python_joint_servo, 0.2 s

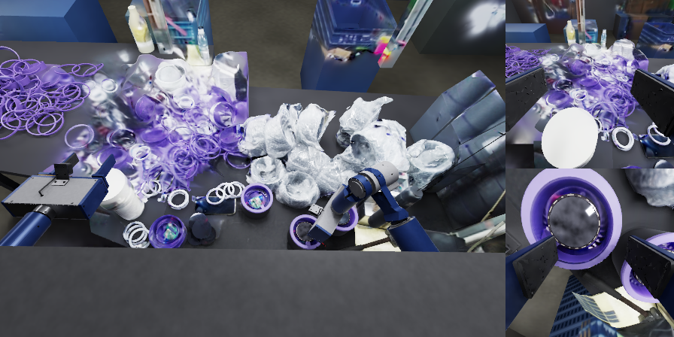R joints -86 74 65 -104 17 99 -24, 362 -239 113, 2 3 -100, 80 -60 0, 70. L joints -44 -88 109 -145 32 34 -21, 449 391 349, 93 -2 -36, -2 -100 0, 86. Torso joints 692. Base. Head 0 60. Camera 119 -3 876, 51 -2 -86, 1 -100 3
right.servo_j([-1.493, 1.298, 1.126, -1.821, 0.301, 1.730, -0.425])
right.gripper.move(0.070)
left.servo_j([-0.773, -1.536, 1.901, -2.539, 0.557, 0.585, -0.361])
left.gripper.move(0.086)
torso.move(0.692)
base.move(0.000, 0.000, 0.000)
head.move(0.000, 1.048)

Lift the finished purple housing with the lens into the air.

right.servo_j([-1.460, 1.128, 1.085, -1.818, 0.482, 1.642, -0.621])
right.gripper.move(0.071)
base.move(0.000, 0.000, 0.001)
